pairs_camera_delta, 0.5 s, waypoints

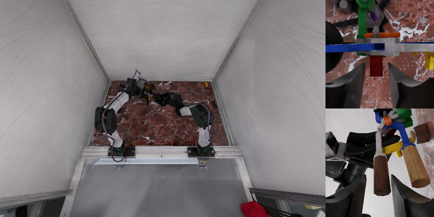R -52 -87 966, -84 -44 32, -12 73 68, 36. L -184 -116 1012, 36 -17 92, 85 48 -24, 31. Camera 964, 1 -51 -86

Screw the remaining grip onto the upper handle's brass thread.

R: position x=+27 y=+17 z=-12 rotation rx=+0.3 ry=-0.5 rz=-0.1 grip=+1 | L: position x=-10 y=+11 z=-20 rotation rx=-0.6 ry=+0.7 rz=+0.1 grip=+1
